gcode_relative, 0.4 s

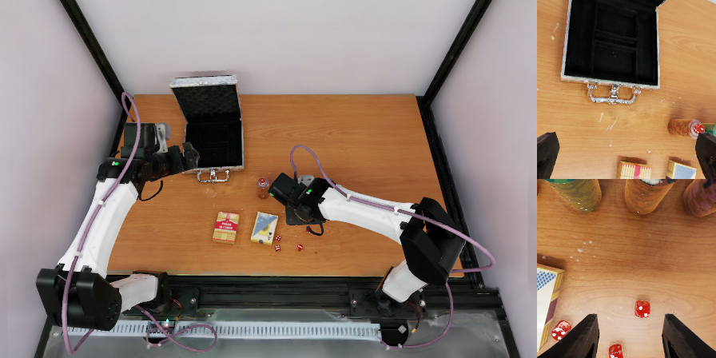R 227 -86 94, 35 -3 -93, 4 -100 5, 40. L 324 248 222, 62 -24 -75, 9 -92 37, 89. Camera -172 -6 965, 51 2 -86, 1 -100 -2

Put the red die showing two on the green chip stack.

T1 G91 G1 X-19.1 Y-20.6 Z-26.9 A0.1 B-0.4 C-5.7 S40.4
